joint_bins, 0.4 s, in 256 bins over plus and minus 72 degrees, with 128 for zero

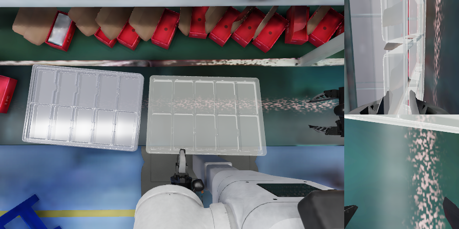R joints -146 -23 121 -119 6 6 67, 216 -275 128, 1 47 -88, 100 -2 0, 82. L joints 153 -98 -92 -82 99 -2 71, 96 155 77, 100 -3 0, 0 1 -100, 21. Camera 156 194 870, 8 0 -100, -1 -100 0

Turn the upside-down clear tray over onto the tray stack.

128 128 128 128 128 128 128 255 150 132 129 97 117 119 121 0
